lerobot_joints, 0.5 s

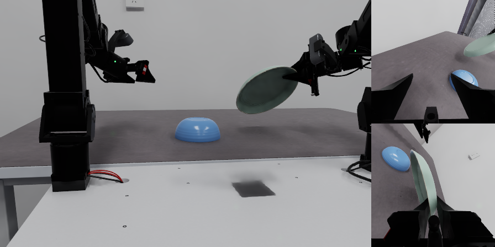R joints -18 67 33 2 -61 -88, 318 -251 182, 66 70 -27, 55 -21 81, 12. L joints -1 89 50 4 44 23, 398 178 161, 58 -70 -42, -76 -65 5, 92. Camera -495 183 196, 97 -15 -19, -16 -99 1
{"right_j1.pos": -18.3, "right_j2.pos": 67.5, "right_j3.pos": 32.6, "right_j4.pos": 2.4, "right_j5.pos": -61.3, "right_j6.pos": -87.5, "right_grip.pos": 13, "left_j1.pos": -1.4, "left_j2.pos": 89.1, "left_j3.pos": 49.8, "left_j4.pos": 4.2, "left_j5.pos": 44.1, "left_j6.pos": 22.9, "left_grip.pos": 99}

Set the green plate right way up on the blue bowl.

{"right_j1.pos": -14.1, "right_j2.pos": 66.9, "right_j3.pos": 36.4, "right_j4.pos": -1.8, "right_j5.pos": -57.0, "right_j6.pos": -70.2, "right_grip.pos": 1, "left_j1.pos": 11.9, "left_j2.pos": 85.0, "left_j3.pos": 53.2, "left_j4.pos": -9.0, "left_j5.pos": 55.3, "left_j6.pos": 34.9, "left_grip.pos": 100}
